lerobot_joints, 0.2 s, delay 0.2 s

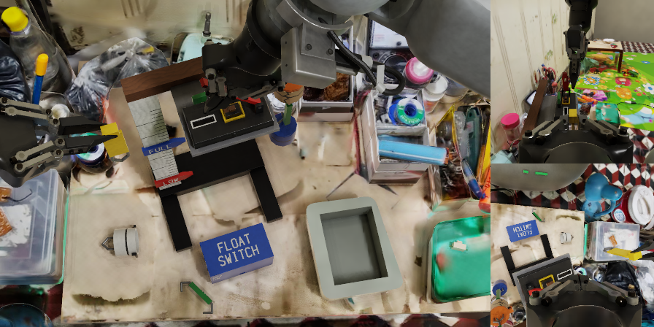R joints 46 51 -62 97 13 32 -70, 451 -1 467, -1 43 -90, -1 90 43, 0. L joints -7 -7 41 -115 -68 15 44, 423 111 476, 25 -87 -42, -96 -28 0, 12. Camera 121 -30 1148, 36 -2 -93, -4 -100 0
{"right_j1.pos": 45.7, "right_j2.pos": 51.2, "right_j3.pos": -62.3, "right_j4.pos": 97.1, "right_j5.pos": 13.0, "right_j6.pos": 31.8, "right_j7.pos": -70.3, "right_grip.pos": 0, "left_j1.pos": -6.9, "left_j2.pos": -6.6, "left_j3.pos": 41.3, "left_j4.pos": -114.6, "left_j5.pos": -67.8, "left_j6.pos": 15.4, "left_j7.pos": 44.1, "left_grip.pos": 12}

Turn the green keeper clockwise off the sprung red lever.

{"right_j1.pos": 48.1, "right_j2.pos": 49.6, "right_j3.pos": -64.5, "right_j4.pos": 99.6, "right_j5.pos": 13.9, "right_j6.pos": 31.0, "right_j7.pos": -69.1, "right_grip.pos": 1, "left_j1.pos": -6.9, "left_j2.pos": -6.6, "left_j3.pos": 41.3, "left_j4.pos": -114.6, "left_j5.pos": -67.8, "left_j6.pos": 15.4, "left_j7.pos": 44.1, "left_grip.pos": 0}
